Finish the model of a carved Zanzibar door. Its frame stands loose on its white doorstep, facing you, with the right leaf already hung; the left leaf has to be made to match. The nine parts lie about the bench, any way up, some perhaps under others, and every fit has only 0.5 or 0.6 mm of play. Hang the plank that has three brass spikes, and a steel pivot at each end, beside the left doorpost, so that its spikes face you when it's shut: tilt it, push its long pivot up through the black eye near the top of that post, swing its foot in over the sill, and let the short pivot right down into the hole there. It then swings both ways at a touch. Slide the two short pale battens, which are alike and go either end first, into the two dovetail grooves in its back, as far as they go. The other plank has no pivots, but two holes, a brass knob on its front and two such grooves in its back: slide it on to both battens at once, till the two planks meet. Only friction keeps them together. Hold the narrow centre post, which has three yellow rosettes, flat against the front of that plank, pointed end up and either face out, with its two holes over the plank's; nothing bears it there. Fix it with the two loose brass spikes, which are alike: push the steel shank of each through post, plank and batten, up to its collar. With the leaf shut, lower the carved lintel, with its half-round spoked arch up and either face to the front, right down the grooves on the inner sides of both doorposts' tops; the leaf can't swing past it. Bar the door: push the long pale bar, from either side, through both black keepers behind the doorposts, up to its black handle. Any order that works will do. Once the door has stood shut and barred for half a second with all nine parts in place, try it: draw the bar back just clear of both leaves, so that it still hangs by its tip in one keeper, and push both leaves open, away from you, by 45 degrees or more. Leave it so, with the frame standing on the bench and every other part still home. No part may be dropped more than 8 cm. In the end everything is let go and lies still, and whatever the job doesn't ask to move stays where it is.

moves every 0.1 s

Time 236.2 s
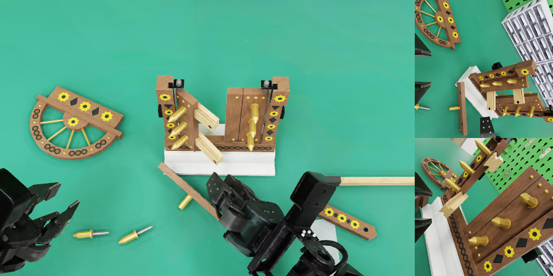C560 R505686339453531583576562520028e600644248 L450663322543557570575521437032e382591219

R495500495503494482500
R495501495503493482500
R496500496502493482500
R496501495502493482500
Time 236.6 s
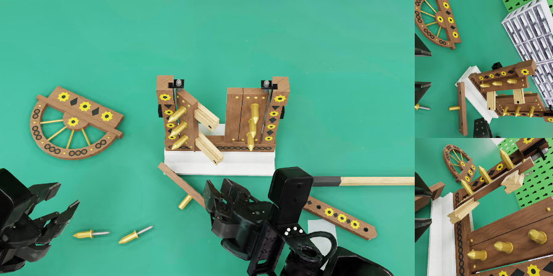C560 R503687337455540580586542528028e602641253 L450663322543557570575521437032e382591219

R496499496503492482500
R496501495502492482500
R496500496502492482500e500490513
R496499495502491483500e499490513
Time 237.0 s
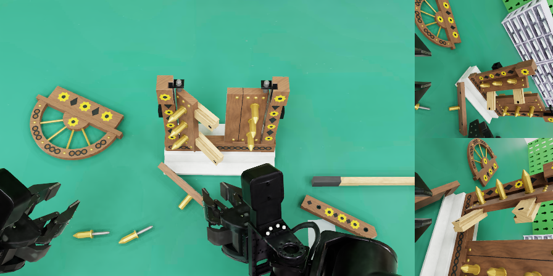C560 R503688335459550576591514540028e603635259 L450663322543557570575521437032e382591219

R495499496501491484500
R494499496502490483500
R493499495502489483500
R493499495501489484500
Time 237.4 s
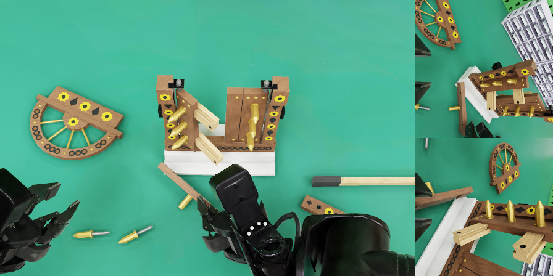C560 R501689332462559571585492552028e601630266 L450663322543557570575521437032e382591219

R494498496501489484500
R494498496501489484500
R494499496501489485500
R494499496501489487500
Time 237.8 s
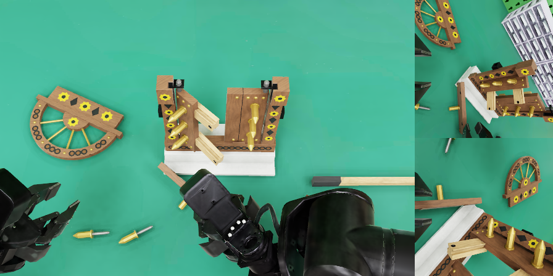C560 R500689331465566567572473564028e597624273 L450663322543557570575521437032e382591219

R496500497500492490500
R497500498500495493500
R497500499500497497500
R498500499
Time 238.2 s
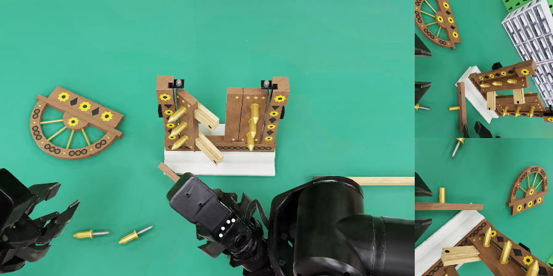C560 R499689330466568565565468568028e595622276 L450663322543557570575521437032e382591219

hold
hold
R499501499
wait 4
R500505501
R501509502
R502514504500500499500
